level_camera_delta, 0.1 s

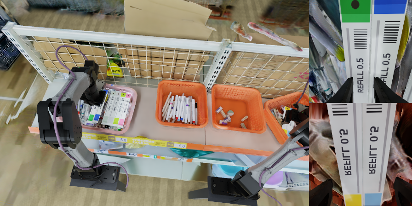R 709 871 340, -1 100 -1, 91 0 -41, 67. L -271 805 418, -8 100 0, 98 8 -15, 23. Camera 909, 2 88 47, 100 -2 0

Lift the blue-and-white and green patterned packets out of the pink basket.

R500500500500500500501 L502486499499500495499
